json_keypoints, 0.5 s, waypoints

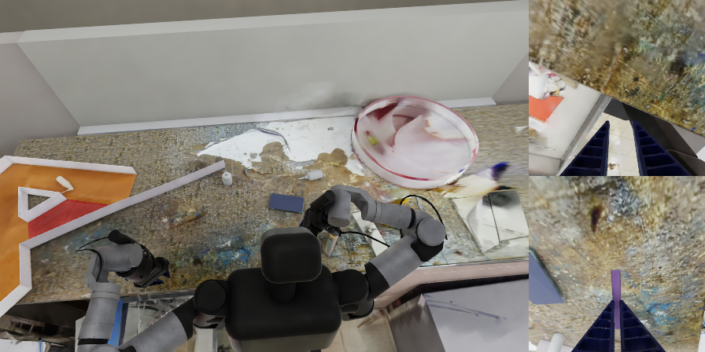R 269 -107 112, 12 29 -95, -95 32 -2, 7. L 137 401 98, 7 -17 -98, 55 -82 18, 27. Camera -183 46 1166, 57 -3 -82, -8 -100 -2
{"right": {"points": [255.4, -141.7, 226.3, 282.5, -111.0, 112.7, 256.5, -102.1, 112.2]}, "left": {"points": [128.4, 421.7, 216.3, 149.9, 382.1, 102.6, 124.2, 420.4, 94.1]}}

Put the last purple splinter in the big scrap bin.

{"right": {"points": [302.5, -107.0, 247.0, 328.1, -26.5, 161.1, 308.3, -25.8, 158.3]}, "left": {"points": [214.1, 338.3, 248.9, 237.7, 274.4, 147.4, 222.1, 314.1, 129.3]}}
